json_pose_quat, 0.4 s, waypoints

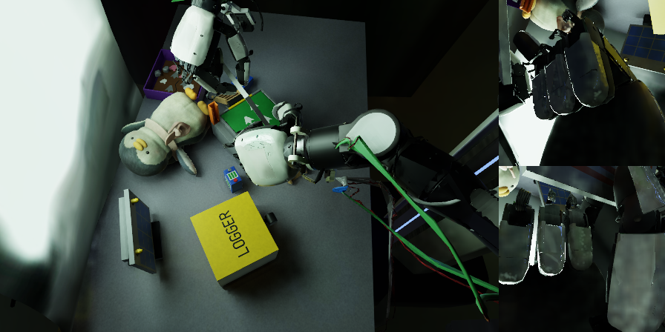R 489 -26 213, -63 62 -48, -78 -50 37, 8, tips 42 90 66, 45 56 70, 24 75 5, 38 73 -10, 51 70 -25. L 433 41 202, 24 -96 -13, 82 28 -51, 25, tips 35 -94 74, 37 -44 77, 22 -73 12, 37 -72 -1, 51 -71 -14. Camera 461 380 678, 1 -46 -89, -100 -2 0
{"right": {"position": [0.489, -0.026, 0.213], "rotation": [0.086, -0.706, 0.492, 0.503], "gripper": 0.008, "thumb": [0.042, 0.090, 0.066], "index": [0.045, 0.056, 0.070], "middle": [0.024, 0.075, 0.005], "ring": [0.038, 0.073, -0.010], "little": [0.051, 0.070, -0.025]}, "left": {"position": [0.433, 0.041, 0.202], "rotation": [0.393, 0.290, 0.695, -0.527], "gripper": 0.025, "thumb": [0.035, -0.094, 0.074], "index": [0.037, -0.044, 0.077], "middle": [0.022, -0.073, 0.012], "ring": [0.037, -0.072, -0.001], "little": [0.051, -0.071, -0.014]}}

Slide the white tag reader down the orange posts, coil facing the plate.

{"right": {"position": [0.507, -0.008, 0.219], "rotation": [0.151, -0.826, 0.401, 0.367], "gripper": 0.000}, "left": {"position": [0.410, 0.056, 0.180], "rotation": [0.293, 0.473, 0.655, -0.511], "gripper": 0.034, "thumb": [0.035, -0.095, 0.074], "index": [0.037, -0.043, 0.077]}}
